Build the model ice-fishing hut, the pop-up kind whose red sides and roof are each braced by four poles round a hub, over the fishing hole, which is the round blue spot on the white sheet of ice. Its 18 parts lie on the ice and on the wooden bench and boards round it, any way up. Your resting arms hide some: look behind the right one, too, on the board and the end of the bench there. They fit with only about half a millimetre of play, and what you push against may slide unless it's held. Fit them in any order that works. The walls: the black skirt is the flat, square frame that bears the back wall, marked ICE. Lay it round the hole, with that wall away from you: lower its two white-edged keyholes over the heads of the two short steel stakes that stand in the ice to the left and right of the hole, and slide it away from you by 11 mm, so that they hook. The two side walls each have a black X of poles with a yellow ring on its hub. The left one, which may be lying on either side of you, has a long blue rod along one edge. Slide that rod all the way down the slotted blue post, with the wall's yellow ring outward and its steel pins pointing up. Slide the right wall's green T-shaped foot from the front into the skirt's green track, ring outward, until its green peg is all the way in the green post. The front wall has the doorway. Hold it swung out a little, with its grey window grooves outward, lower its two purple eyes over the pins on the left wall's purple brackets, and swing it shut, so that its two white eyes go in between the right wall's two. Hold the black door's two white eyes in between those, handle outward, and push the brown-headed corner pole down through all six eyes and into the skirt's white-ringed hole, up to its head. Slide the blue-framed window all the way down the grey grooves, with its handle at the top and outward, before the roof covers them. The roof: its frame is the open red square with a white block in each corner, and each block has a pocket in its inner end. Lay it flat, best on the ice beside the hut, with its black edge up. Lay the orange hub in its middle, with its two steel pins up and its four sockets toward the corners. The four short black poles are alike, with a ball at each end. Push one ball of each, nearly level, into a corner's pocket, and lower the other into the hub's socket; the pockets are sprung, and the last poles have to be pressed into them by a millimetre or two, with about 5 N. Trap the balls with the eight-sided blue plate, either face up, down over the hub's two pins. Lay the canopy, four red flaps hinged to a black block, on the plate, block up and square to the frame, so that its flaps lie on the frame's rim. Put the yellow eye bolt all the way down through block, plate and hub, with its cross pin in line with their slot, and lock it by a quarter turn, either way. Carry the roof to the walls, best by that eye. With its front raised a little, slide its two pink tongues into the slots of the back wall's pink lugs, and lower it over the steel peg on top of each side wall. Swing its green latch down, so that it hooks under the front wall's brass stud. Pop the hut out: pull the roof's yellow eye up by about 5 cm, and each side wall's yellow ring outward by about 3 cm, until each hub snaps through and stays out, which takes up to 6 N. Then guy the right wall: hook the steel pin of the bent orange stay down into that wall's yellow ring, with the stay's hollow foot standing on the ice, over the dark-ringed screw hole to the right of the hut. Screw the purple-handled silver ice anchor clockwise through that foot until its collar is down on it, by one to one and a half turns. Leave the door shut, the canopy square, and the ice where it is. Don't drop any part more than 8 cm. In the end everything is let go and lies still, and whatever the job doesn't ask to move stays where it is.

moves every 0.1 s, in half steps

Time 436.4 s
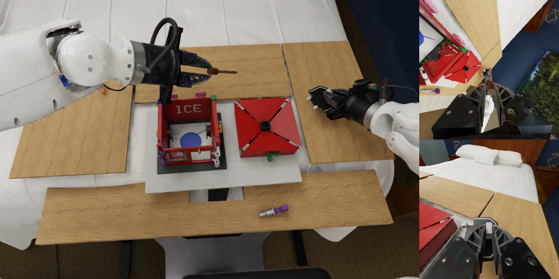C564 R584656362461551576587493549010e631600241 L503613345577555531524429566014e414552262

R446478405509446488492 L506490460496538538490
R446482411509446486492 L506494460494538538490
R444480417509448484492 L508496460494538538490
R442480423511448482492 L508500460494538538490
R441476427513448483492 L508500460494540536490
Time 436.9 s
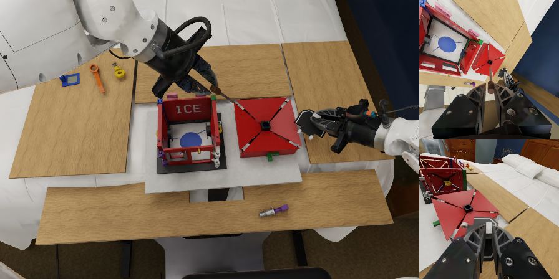C564 R569652339435553554551478583010e632595232 L504613333559581501568450554014e427544266

R441478431513450481492 L506504460494540536490
R441478435513450479492 L506508460494538538490
R439478439515450477492 L508512458494538538490
R439480443517450477492 L508514458492540538490
R435482445517450475492 L508520458492540538490
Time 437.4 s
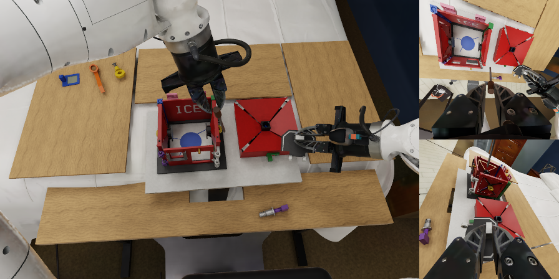C564 R554648322428563529503461592010e632595232 L505617322523595479595482526014e444541273

R436482449517452473492 L508522460494540538490
R434482453517452471492 L505542470495528528490
R434484457519454471492 L505560482497516516490
R432484461521456471492 L498542490498508508490
R432486463523456469492 L498514494
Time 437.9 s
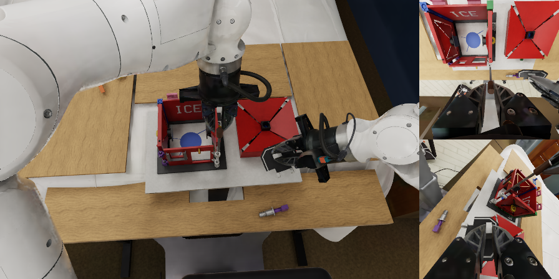C564 R538646311440579513456454577010e630598244 L507626316502597474600500508014e455542277

R431486467526456467492
R431488469526458467492 Le510492494
R429488475526460467492 Le510492492
R429490477528462465492e444480616
R429492481530462465492e430460617
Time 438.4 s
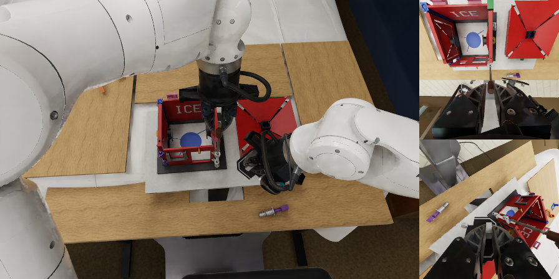C564 R524645304460591514423458549010e622600266 L506626316502597474600500508014e456542276

R433492485532462463492
R430494489534464464492
R428498491534466464492
R428502499534468464492e368400578
R428502509536470464492e359384555
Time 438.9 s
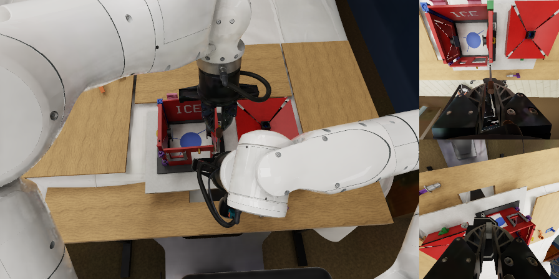C564 R505644303485592536402481510010e592584293 L506626316502597474600500508014e456542276

R437512529540472462492
R434524535538472466492
R459558522521484479492e393456509
R484584507508494490492e428474501
R506588506504500494492
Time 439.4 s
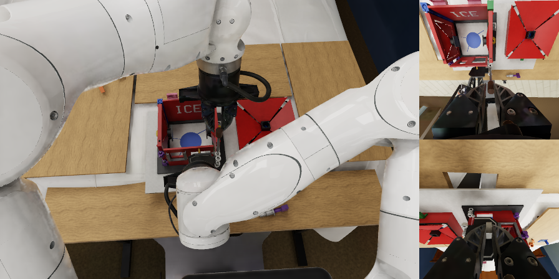C564 R494657308495584553400499493010e566571298 L506626316502597474600500508014e456542276

R504584502
R504552498e474506503
R502518496e484490497
hold
hold
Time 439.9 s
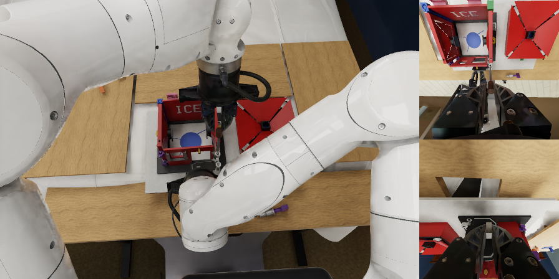C564 R494665308496584553400500492010e561573299 L506626316502597474600500508014e456542276

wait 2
R500500506 L500506500
R500500510 L500512498
R500500510 L498516498
R502500510e490478492 L498516498
R502500506e490478492 L498510498
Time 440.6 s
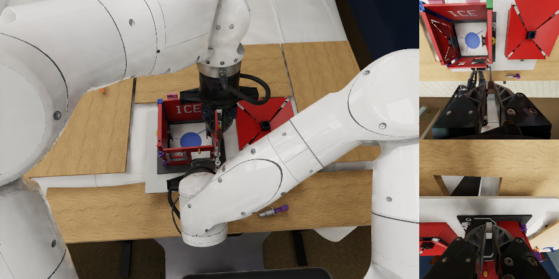C564 R494666309496585553400499493010e561571298 L507628316502597474600500508014e456542277

R502498506 L498506498
L498508498
L498512498
L498512498
L498512500
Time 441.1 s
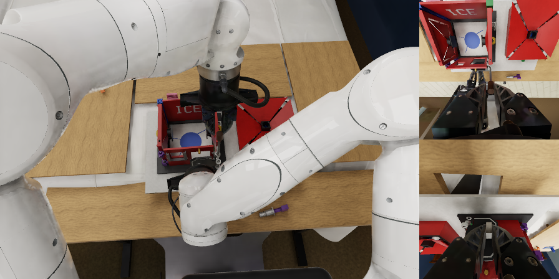C564 R494665310496584553400500493010e560570298 L507630316502597474600500508014e456542277

Re490486496 L498512500
Re488484493 L498514498
R502496504 L498512498
L498512498
L498508498
